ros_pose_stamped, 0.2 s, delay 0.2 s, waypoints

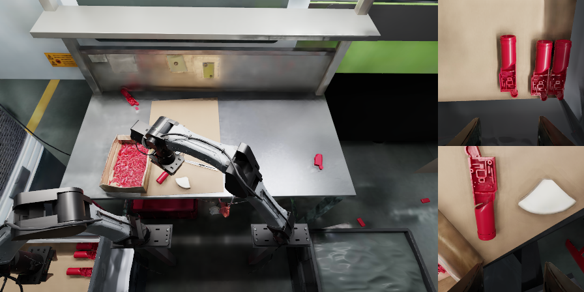R 205 154 293, 4 7 -100, -57 -82 -8, 43. L -101 526 185, 0 -1 -100, 100 0 0, 41. Camera -184 -7 1077, 53 -2 -85, -1 -100 2
right_pose: {position: {x: 0.2054, y: 0.1540, z: 0.2928}, orientation: {x: -0.954, y: 0.297, z: -0.009, w: 0.041}}
right_gripper: {position: 0.0433}
left_pose: {position: {x: -0.1009, y: 0.5258, z: 0.1854}, orientation: {x: 0.707, y: 0.707, z: -0.004, w: 0.005}}
left_gripper: {position: 0.0412}

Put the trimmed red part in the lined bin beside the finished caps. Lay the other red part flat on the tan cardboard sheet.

finished: true
